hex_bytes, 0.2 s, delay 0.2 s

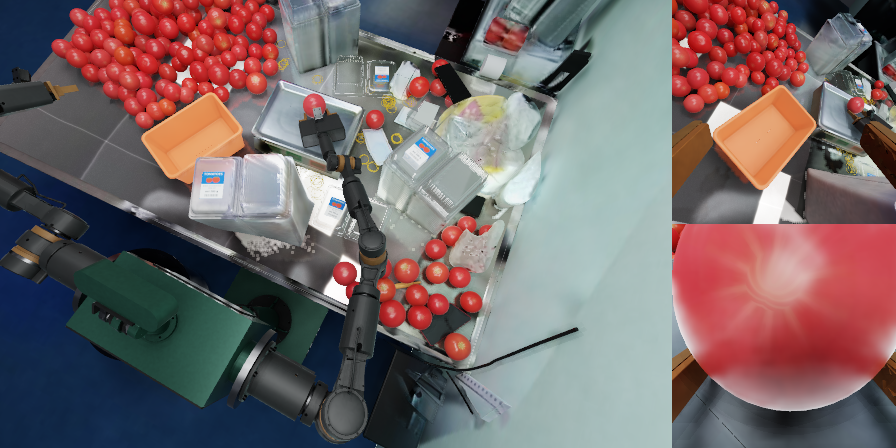R -81 971 666, -21 42 88, 97 0 23, 72. L -644 618 488, 38 62 69, 90 -41 -13, 72. Camera 1080, -1 96 26, 100 1 0

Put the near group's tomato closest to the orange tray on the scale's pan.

7EE7F7765800800800000800800800800800800000
